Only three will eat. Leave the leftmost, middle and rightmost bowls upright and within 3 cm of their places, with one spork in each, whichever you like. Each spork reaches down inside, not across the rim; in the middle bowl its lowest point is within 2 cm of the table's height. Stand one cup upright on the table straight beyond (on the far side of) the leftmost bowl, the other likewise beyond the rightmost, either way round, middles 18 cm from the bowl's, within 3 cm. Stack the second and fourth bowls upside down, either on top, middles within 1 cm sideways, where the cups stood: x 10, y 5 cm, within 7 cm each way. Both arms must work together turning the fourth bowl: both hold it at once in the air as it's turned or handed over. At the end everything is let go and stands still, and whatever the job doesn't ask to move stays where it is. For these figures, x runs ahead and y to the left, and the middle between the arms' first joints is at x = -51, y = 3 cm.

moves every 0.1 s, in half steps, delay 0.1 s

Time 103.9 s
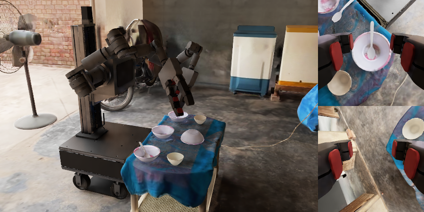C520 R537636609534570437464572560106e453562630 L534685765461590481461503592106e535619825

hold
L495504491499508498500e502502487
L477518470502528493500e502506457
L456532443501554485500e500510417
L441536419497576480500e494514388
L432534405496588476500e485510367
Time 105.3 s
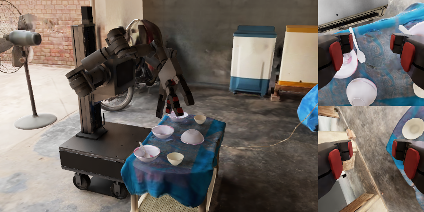C520 R537636609534570437464572560106e453562630 L510693732485599505560505580106e527621783

hold
L488516483497516497500e491510486
L460542440489552487500e469530454
L427552403483578481500e448540431
L428536411483566483500e453532440
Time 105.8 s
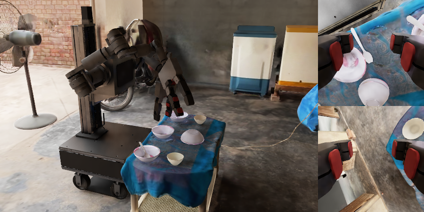C520 R537636609534570437464572560106e453562630 L506698725493600504577504563106e524624779

L464514458491530493500e478514474
L492502490497506499500
hold
hold
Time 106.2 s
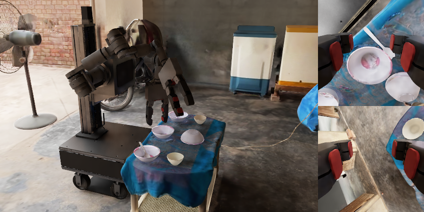C520 R537636609534570437464572560106e453562630 L498702716498600499589503545106e519628772

hold
L502512499502500499460
L504522499502498499460
L506526498499498498460
L504528499499500498460
L502520499500500500484
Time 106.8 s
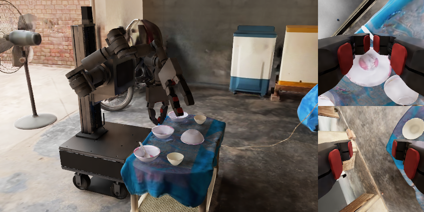C520 R537636609534570437464572560106e453562630 L499706716499600499589502546020e518630773

L502520499500500500482
L502524499e487530498
L502528499e483534500
L500530500
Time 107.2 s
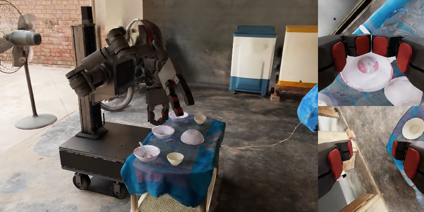C520 R537636609534570437464572560106e453562630 L500711716499600499589501546001e517634774

L500516500
L498516501
L497524499e485528499
L500518500e482526498
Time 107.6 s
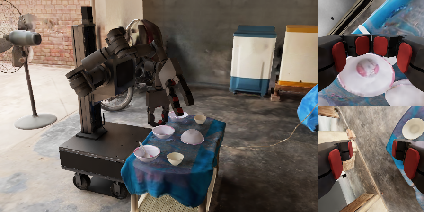C520 R537636609534570437464572560106e453562630 L500715716499600499589501546001e516637775

L500518500
L500522500
L498522501
L498518501e485522499
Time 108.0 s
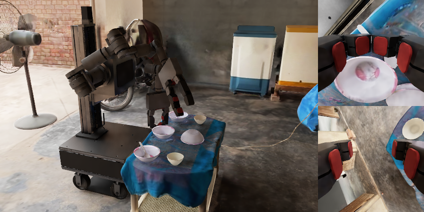C520 R537636609534570437464572560106e453562630 L500719716499600499589501546001e514642775

L500512500e482522496
L500508500
L505504509
L509502518501500497500
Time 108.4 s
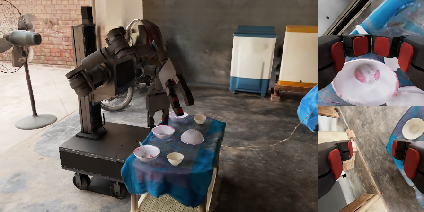C520 R537636609534570437464572560106e453562630 L500721716499600499589502546001e512645775

L512502523
L513500525
L516500526
L516502526e500514517
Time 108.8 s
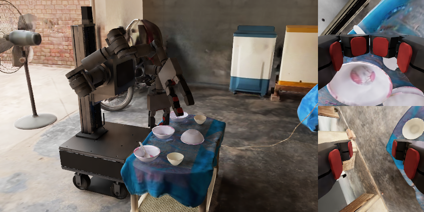C520 R537636609534570437464572560106e453562630 L502721720500600499589501546000e513646779

L515502524e500514517
L515502524
L519500523
L519500523
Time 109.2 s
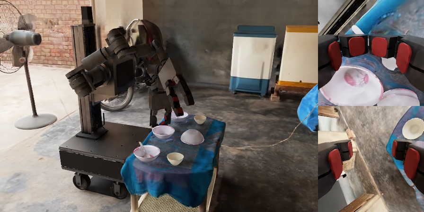C520 R537636609534570437464572560106e453562630 L505721724500600498589501546000e514648782

L519502525
L521502524
L512500515
L514502514
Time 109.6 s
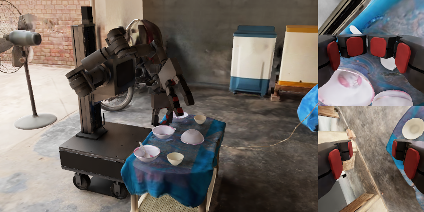C520 R537636609534570437464572560106e453562630 L509721729500600498589501546000e516649787

L519502517
L513500512
L514500514
L519500519
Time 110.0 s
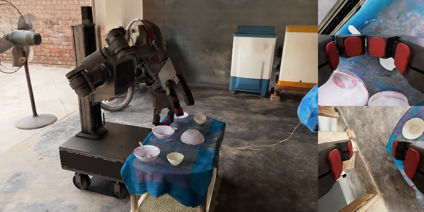C520 R537636609534570437464572560106e453562630 L512722731500600499589501546000e517649789

L514500514
L506490504
L501478502
L502478499501488502500
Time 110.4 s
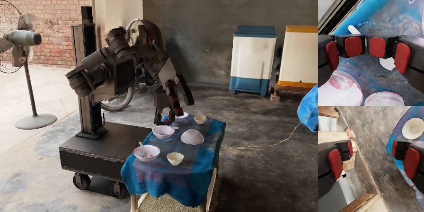C520 R537636609534570437464572560106e453562630 L514721734500600500589500546000e518649791

L505482496500476500500
L507484495500472500500
L505484496500472500500
L507486495500472500500
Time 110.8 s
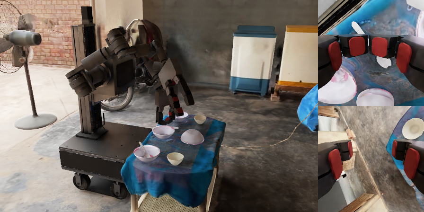C520 R537636609534570437464572560106e453562630 L515717734500600500580500559000e518647788

L507488495500472500500e513482502
L508490497500472500500e517480507
L508490497500472500500
L505490496500472500500
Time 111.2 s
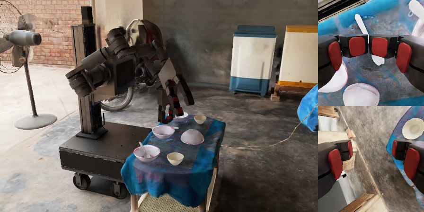C520 R537636609534570437464572560106e453562630 L517714733500600500566500575000e520644788

L505490496500472500500
L507490495500472500500e512482504
L507490495500472500500e517478507
L507490495500472500500
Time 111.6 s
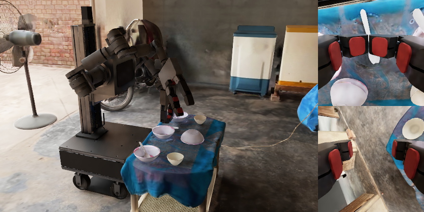C520 R537636609534570437464572560106e453562630 L518712732500600500549500587000e520643787

L505492496500472500500
L507492495500472500500
L508492497500472500500e510484505
L504494499500484500500e512486509
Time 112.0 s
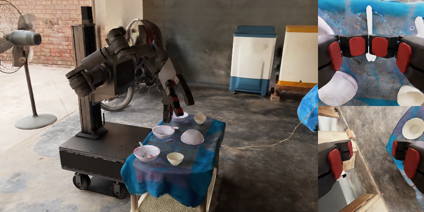C520 R537636609534570437464572560106e453562630 L519711731499600500530500595000e521641786

hold
hold
hold
L497506499500498500540
L493510498500498500540
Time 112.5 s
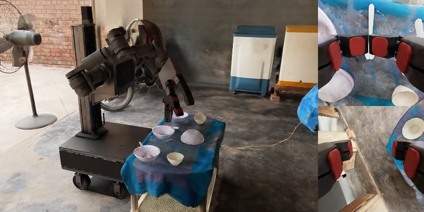C520 R537636609534570437464572560106e453562630 L520710731500600500525500597001e522639787

L491518499500500500529
L493526498500498500488
L495518498500498500507
L497514499500500500519
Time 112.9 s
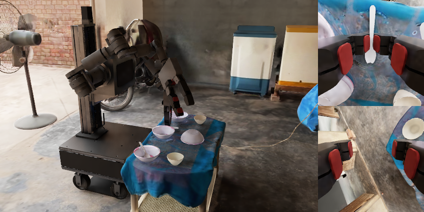C520 R537636609534570437464572560106e453562630 L518714731499600500524500597028e521642787

L496518499500500500494
L498518501
L500514500500500500522
L500510500500500500493
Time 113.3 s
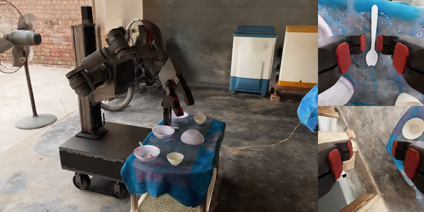C520 R537636609534570437464572560106e453562630 L518717730500600499524501597026e521643788

L500506500500500500508
L500506500500500500508
L500504500500500500492
L500504500500500500494
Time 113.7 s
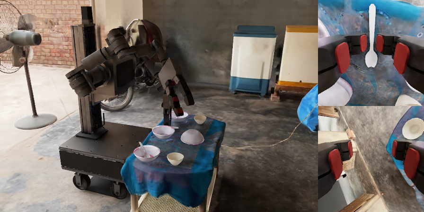C520 R537636609534570437464572560106e453562630 L518718731500600500524500597024e520644789

hold
L499502498500500500508e493512498
L500502500500498500508e490512497
L500502500500498500496
